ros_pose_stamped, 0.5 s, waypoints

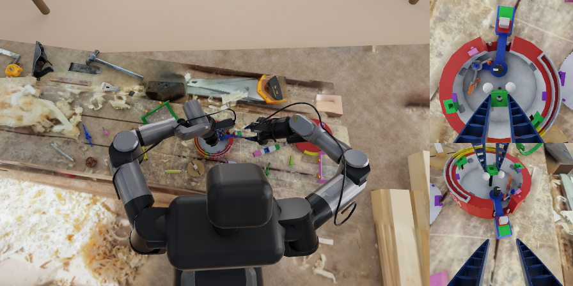R 414 -144 52, 14 71 -68, 98 -3 17, 40. L 396 13 63, 8 -24 -97, -96 -29 -1, 22. Camera -14 33 1271, 30 -2 -95, -5 -100 1
right_pose: {position: {x: 0.4135, y: -0.1439, z: 0.0522}, orientation: {x: -0.634, y: -0.663, z: -0.335, w: 0.213}}
right_gripper: {position: 0.0397}
left_pose: {position: {x: 0.3956, y: 0.0133, z: 0.0626}, orientation: {x: 0.798, y: -0.589, z: 0.106, w: 0.075}}
left_gripper: {position: 0.0219}

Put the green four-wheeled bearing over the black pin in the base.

right_pose: {position: {x: 0.4135, y: -0.1438, z: 0.0521}, orientation: {x: -0.634, y: -0.664, z: -0.335, w: 0.214}}
right_gripper: {position: 0.0404}
left_pose: {position: {x: 0.3957, y: 0.0150, z: 0.0468}, orientation: {x: 0.798, y: -0.589, z: 0.104, w: 0.077}}
left_gripper: {position: 0.0000}
